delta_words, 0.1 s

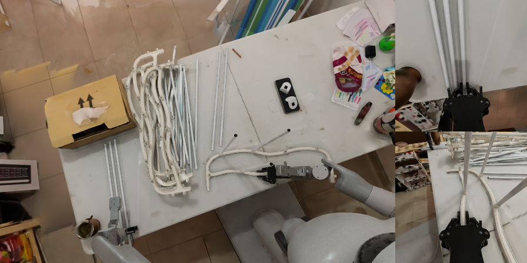R 284 1215 41, -85 53 -1, 0 1 100, 15. L -305 1222 -199, 0 100 0, 98 0 20, 10. Camera 1231, 0 98 19, 100 0 0

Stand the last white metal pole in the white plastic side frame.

R right 0 tipaway 0 close 15 L up 6 near 1 tipaway 0 close 10
